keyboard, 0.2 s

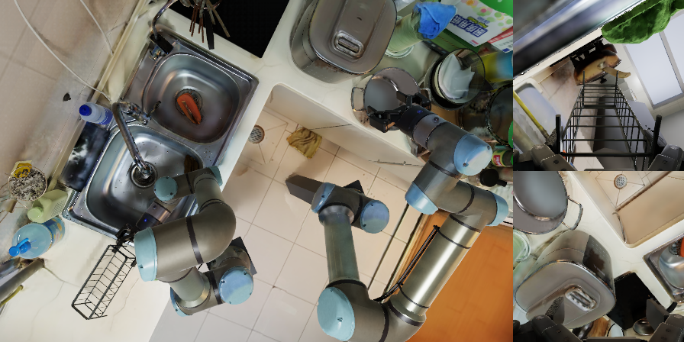R 510 917 114, -18 87 46, -90 4 -43, 87. L -240 1264 -391, -60 -21 -77, 75 -50 -44, 84. Camera 1552, 17 98 -7, 98 -17 0

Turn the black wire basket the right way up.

L> a15 f11 w3 i6 q1 j12 x30
